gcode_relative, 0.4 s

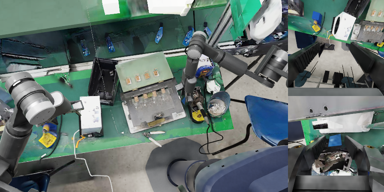R 385 -76 56, -29 8 -95, 94 -14 -29, 49. L 416 415 403, -4 1 -100, -1 -100 -1, 74. Camera 183 230 1226, 24 -10 -97, -38 -92 0

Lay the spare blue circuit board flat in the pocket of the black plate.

T1 G91 G1 X-1.0 Y0.7 Z-3.3 A0.0 B0.0 C0.0 S48.4
